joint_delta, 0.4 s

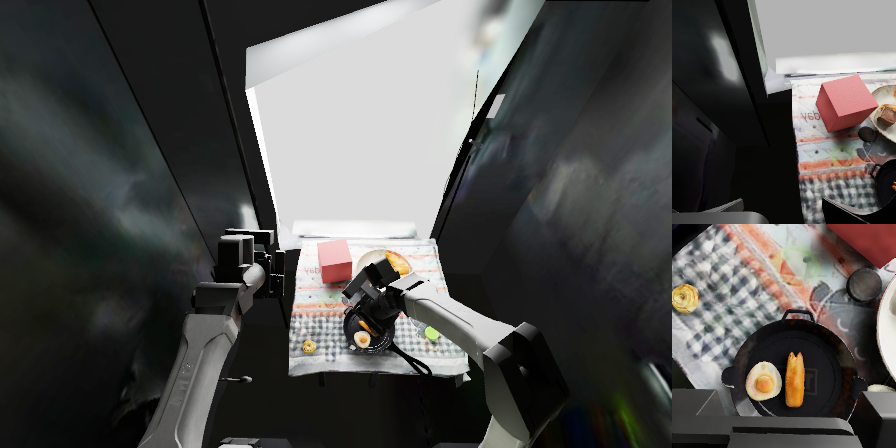R joints 31 104 76 -42 -8 -21, 314 -49 78, 22 29 -93, 80 -59 1, 38. L joints -1 72 72 -41 1 1, 336 244 247, 75 -2 -66, -3 -100 -1, 74. Camera -47 64 853, 70 1 -72, 2 -100 0

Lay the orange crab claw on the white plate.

R500569539531500500496
